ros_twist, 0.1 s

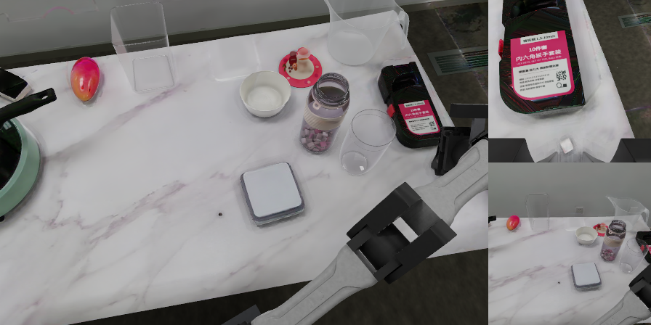R 118 -567 16, 54 -31 -78, -51 -86 -1, 29. Camera -7 -1 804, 39 -22 -89, -49 -87 0

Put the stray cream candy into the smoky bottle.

twist: {linear: {x: 0.012, y: 0.001, z: 0.001}, angular: {x: -0.04, y: -0.08, z: 0.15}}
gripper: {position: 0.030}
